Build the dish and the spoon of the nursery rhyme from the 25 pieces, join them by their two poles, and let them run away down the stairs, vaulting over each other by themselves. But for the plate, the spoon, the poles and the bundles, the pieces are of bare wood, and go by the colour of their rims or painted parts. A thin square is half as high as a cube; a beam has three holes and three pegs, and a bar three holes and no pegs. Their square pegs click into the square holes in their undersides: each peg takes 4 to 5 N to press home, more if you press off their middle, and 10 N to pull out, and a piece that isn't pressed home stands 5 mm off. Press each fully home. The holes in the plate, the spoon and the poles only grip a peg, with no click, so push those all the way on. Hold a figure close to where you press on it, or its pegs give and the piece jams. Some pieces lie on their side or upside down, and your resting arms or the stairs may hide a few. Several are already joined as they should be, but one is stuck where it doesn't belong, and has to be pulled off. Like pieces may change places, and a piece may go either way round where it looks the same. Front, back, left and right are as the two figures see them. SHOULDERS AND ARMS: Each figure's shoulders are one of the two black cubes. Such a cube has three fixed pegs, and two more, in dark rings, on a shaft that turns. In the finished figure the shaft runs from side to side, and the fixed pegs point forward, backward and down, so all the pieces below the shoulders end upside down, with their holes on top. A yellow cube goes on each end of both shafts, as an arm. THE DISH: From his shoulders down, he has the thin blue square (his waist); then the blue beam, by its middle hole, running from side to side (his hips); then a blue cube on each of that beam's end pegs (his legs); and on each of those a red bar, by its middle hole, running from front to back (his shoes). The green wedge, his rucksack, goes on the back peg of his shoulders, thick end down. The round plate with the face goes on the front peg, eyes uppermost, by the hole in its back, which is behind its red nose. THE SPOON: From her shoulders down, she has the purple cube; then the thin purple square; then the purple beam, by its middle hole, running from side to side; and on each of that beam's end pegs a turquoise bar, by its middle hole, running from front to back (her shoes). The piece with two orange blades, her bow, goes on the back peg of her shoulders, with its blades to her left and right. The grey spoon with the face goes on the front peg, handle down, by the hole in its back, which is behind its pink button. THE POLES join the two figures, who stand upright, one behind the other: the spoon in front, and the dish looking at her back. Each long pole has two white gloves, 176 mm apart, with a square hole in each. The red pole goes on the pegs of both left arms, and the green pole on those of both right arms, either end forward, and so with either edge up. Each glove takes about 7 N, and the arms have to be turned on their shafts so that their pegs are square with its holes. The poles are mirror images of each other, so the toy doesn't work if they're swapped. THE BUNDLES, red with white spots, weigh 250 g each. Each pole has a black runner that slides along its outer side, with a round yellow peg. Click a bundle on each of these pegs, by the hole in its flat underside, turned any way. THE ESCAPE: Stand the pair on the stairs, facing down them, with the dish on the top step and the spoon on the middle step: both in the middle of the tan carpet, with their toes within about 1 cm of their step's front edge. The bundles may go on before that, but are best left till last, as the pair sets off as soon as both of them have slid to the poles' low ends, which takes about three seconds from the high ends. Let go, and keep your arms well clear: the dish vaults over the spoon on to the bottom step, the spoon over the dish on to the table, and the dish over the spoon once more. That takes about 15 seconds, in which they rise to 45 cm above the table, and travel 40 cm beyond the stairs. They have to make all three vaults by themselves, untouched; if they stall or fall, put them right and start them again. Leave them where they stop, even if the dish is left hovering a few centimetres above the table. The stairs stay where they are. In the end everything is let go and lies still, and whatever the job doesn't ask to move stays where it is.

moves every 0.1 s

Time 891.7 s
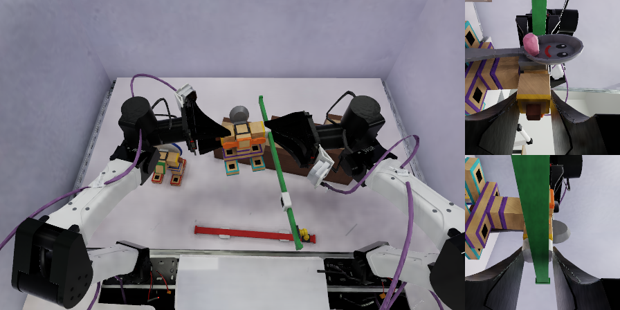C559 R515627342401500488499400502030 L496628341599498517498400501031

R487505482499492499490 L507504505499502500490
R487504480499491499490 L506501508499504505490
R489504484499493499490 L504501504499501505490
R490503487500495500490 L503501500499498505490
R491503486499494499490 L502502494499495503490
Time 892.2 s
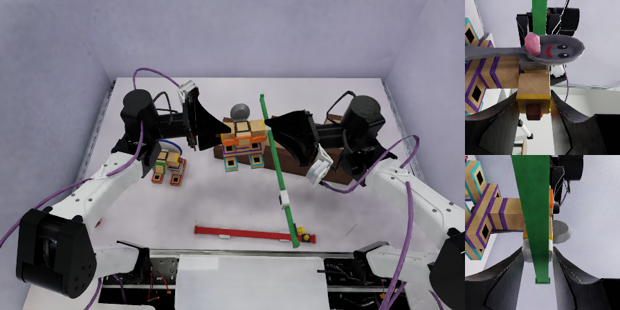C559 R515627343401500490500400502030 L496627342599500514500400501031

R491503486499494499490 L502501493499495502490
R493503489500496500490 L501501494499496502490
R495503492499497500490 L500502495499497502490
R496503495499499499490 L498502495
R497503497 L498503496
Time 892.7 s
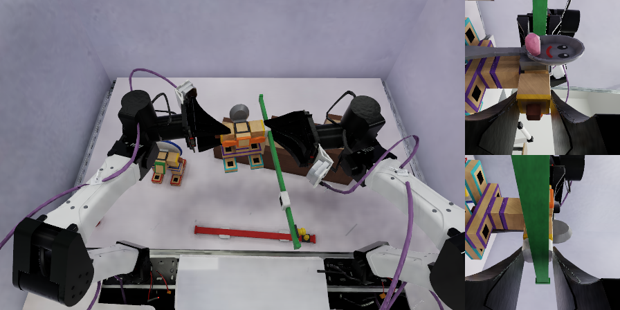C559 R515627342401500488500400501030 L496627341599501516501400501031

R497503498 L498503496
R497503498 L498503496
R497503498 L498502496
R497502498 L498502496
R497502498 L498502496
R497502498 L498502496
R497502498 L499502496
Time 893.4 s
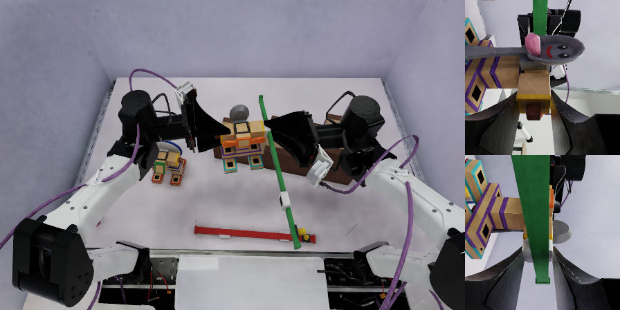C559 R514627342401500488500400502030 L496627341599502516501400502031

R497502498 L499502496
R497502498 L499502497
R498502498 L499502497
R498501498 L499501497
R498501498 L499501497
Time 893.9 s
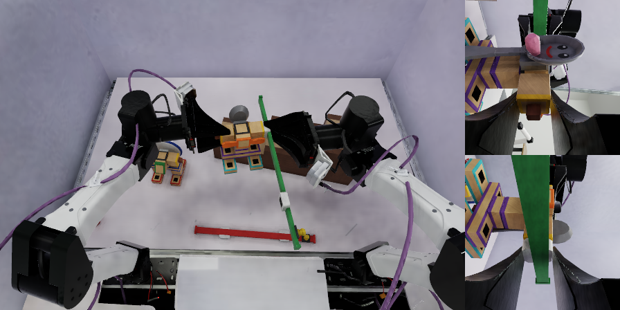C559 R514628342401500488499400501030 L496627341599502516502400502031

R498501498 L499501497
R498500498 L499501497
R498500498 L499501497
R498500498 L499501497
R498500498 L499501498
R498501499 L499501498
R499501499 L500502499
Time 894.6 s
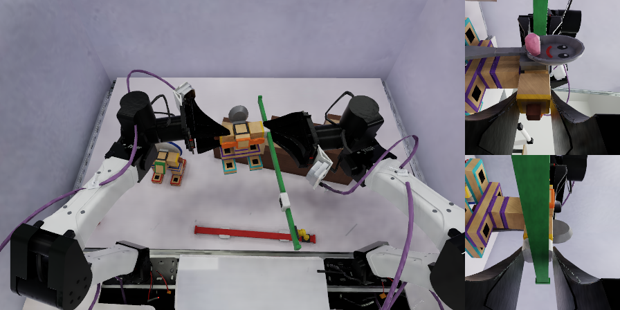C559 R514627342401500488499400501030 L496627340598502517502400501031

L500502499
L500502499
R499501500499501500540 L500502499
R499501500499501500540 L500502499
R499501500499501500540
R503499505501503501515 L498503502
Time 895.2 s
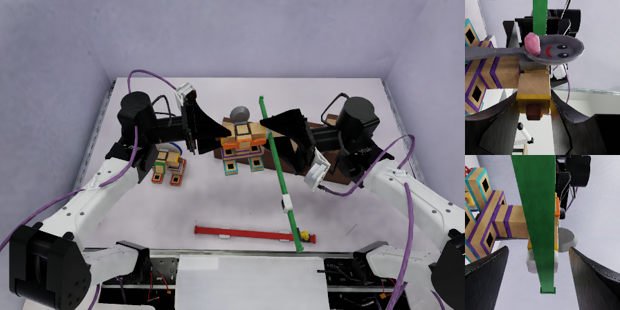C559 R512628340401501485498400503071 L496626339599502517502400501031

R505498508501504501510 L497504503
R505498507502504501506 L498504503
R505498507502504501500 L498504503
R505498507502504501500 L498504502
R505498507502504501500 L498504503
R505498507502503501500 L498504502
R505498507502503501500 L498504503
R507497506502503501500 L498504503
R510497506502503501500 L498504502
R518497507502503501500 L498504502
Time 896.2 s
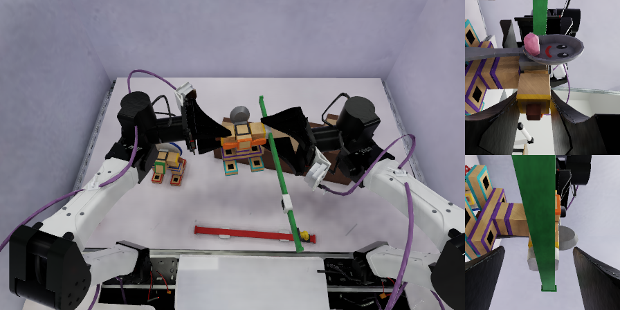C559 R513628341401501486498400504079 L496626339599502517502400501031

R524496507502502501500 L498504502
R533492497502502502500 L498504503
R539488486501502502500 L498504502
R535486481 L499504502
R529482471500502502500 L494507502
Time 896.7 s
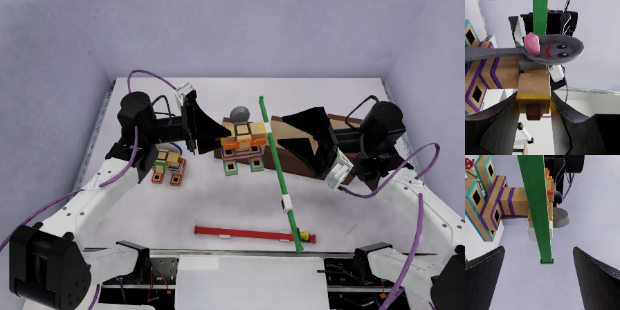C559 R525626339400500490500400506079 L496626339599502517502400501031

R523485464496504501500 L489511502500500500490
R517493468493505500500 L488511501
R516500473488507499500 L486511500
R515512483481509498500 L486509497
R515528487475511497500 L489506496501503500490
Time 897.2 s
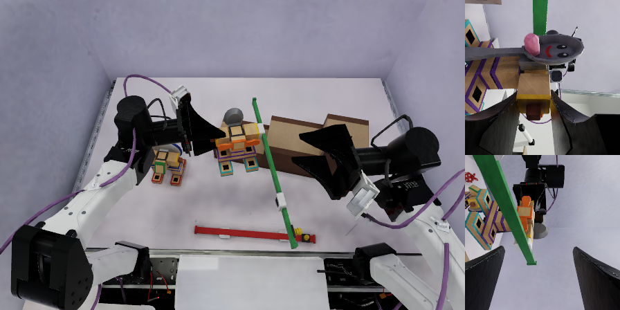C559 R530622324400499493501401510079 L493630341598502519502400502031

R515536487473512496500 L492504495501503500490
R511530478483508497500 L496501495501504500490
R508523471493504498500 L497501495501503500490
R505518474499501499500 L497502496
R502512473507498500500 L497502497
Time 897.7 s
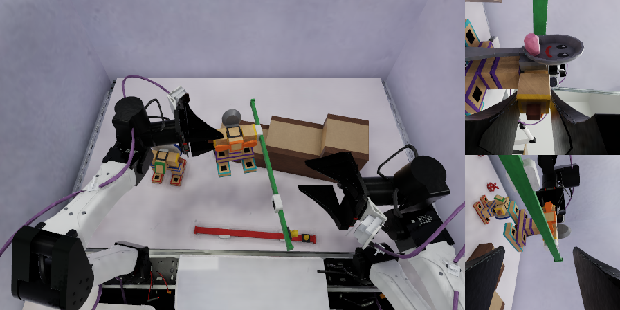C559 R533629312400500497499403523079 L492630340598502518502400501031

R499507473512496500500 L497502498
R499505478512496501500 L497503498
R497503481512497501500 L497503498
R497502486512498502500 L497503498
R495502487511498502500 L497503498
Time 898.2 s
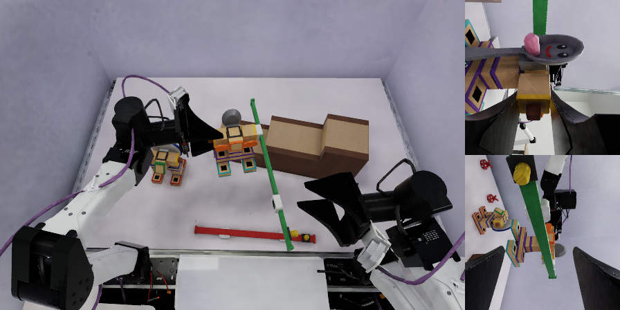C559 R531630301401500488499401510079 L492630340598502518502400501031

R496502490511500502500 L497503498
R497502496508502501500 L498503498
R496502501506503501500 L499503499
R495502504505504501500 L500502499
R493500503504504501500
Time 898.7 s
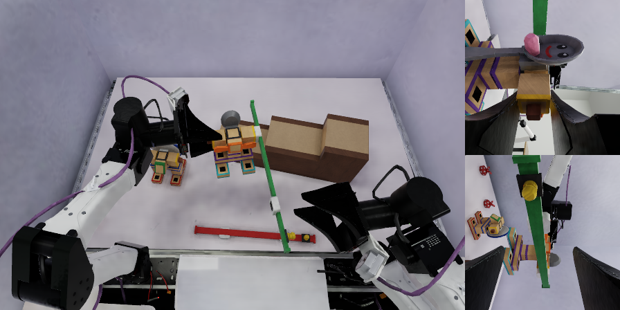C559 R529630297401500484499400503079 L491630340599502517502400501031

R493500504504504501500
R494500506503505501500
R494500508503505501500
R496500509503505501500
R497500509503505501500
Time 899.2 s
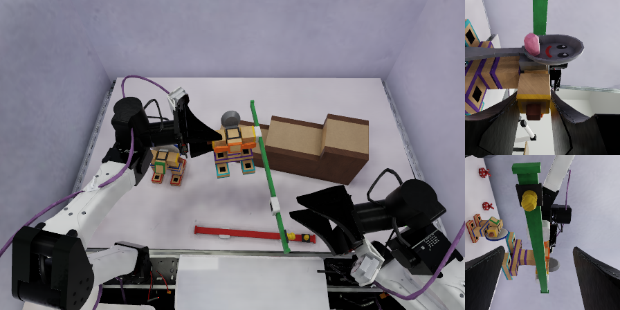C559 R527631296401500484499400502079 L491631340599502517502400500031

R499500510502505501500
R499500509502504501500
R499500507502503501500
R499500507502503501500
R499500507502503501500
R499500507502503501500
R499500507502503501500
R499500507502503501500
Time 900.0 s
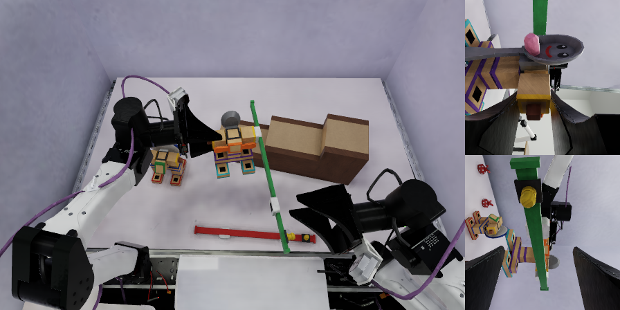C559 R527631297401500486499400502079 L491631340599502517502400500031

R499500506502502501500
R499499505502502501500
R499499505
R499499505502502501500
R499499504
R499499504
R499499504
R499499504
